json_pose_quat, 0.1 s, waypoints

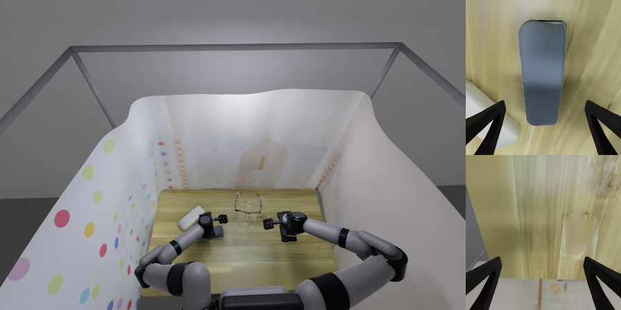R 335 -193 233, -1 -1 -100, 100 0 -1, 90. L 408 185 88, -2 0 -100, -98 -19 2, 87. Camera -49 69 1277, 64 -2 -77, -3 -100 1
{"right": {"position": [0.335, -0.193, 0.233], "rotation": [0.001, -0.707, -0.707, 0.005], "gripper": 0.090}, "left": {"position": [0.408, 0.185, 0.088], "rotation": [0.006, 0.772, -0.636, -0.006], "gripper": 0.087}}

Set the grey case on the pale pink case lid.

{"right": {"position": [0.335, -0.194, 0.233], "rotation": [0.004, -0.703, -0.711, 0.004]}, "left": {"position": [0.412, 0.184, 0.063], "rotation": [0.007, 0.769, -0.639, -0.004], "gripper": 0.083}}
